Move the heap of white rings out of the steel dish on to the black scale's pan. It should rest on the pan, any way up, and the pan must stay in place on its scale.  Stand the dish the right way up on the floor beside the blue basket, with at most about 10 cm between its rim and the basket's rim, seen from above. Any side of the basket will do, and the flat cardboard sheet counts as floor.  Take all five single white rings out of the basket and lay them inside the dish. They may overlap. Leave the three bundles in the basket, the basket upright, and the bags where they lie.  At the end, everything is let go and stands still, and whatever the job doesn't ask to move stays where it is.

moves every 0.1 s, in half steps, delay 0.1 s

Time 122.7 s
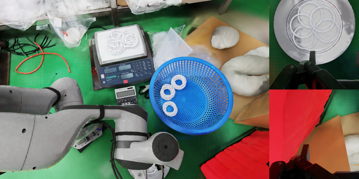C568 R623641238536588532429503570089e505599145 L524694255499600500467500594067e416580269

done
